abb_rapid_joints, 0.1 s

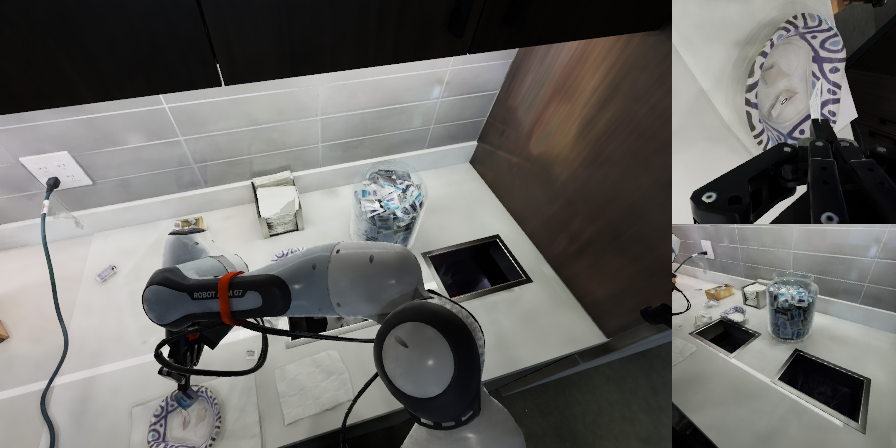R joints 130 -53 -97 -124 -19 107 -18, 342 290 111, -59 24 -77, -70 31 64, 1. Camera 143 -2 855, 60 -13 -79, -20 -98 0
MoveAbsJ [129.6,-53.1,-96.6,-123.8,-19.5,107.4,-17.8], vmax, fine, tool0;
g_MoveTo 1.0;

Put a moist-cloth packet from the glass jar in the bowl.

MoveAbsJ [130.1,-52.6,-97.0,-126.3,-21.1,110.4,-17.4], vmax, fine, tool0;
g_MoveTo 0.0;
